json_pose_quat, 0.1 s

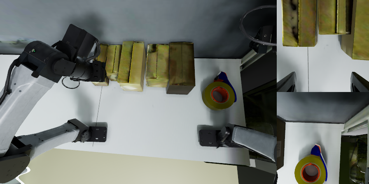R 277 -351 308, 44 0 -90, 0 -100 0, 98. L 223 213 217, 29 -2 -96, -4 -100 1, 66. Camera 5 -1 712, 28 9 -95, 3 -100 -9
{"right": {"position": [0.277, -0.351, 0.308], "rotation": [0.001, -0.974, 0.000, -0.226], "gripper": 0.098}, "left": {"position": [0.223, 0.213, 0.217], "rotation": [0.006, 0.989, -0.019, 0.149], "gripper": 0.066}}

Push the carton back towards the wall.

{"left": {"position": [0.222, 0.228, 0.230], "rotation": [0.004, 0.986, -0.020, 0.165], "gripper": 0.075}}
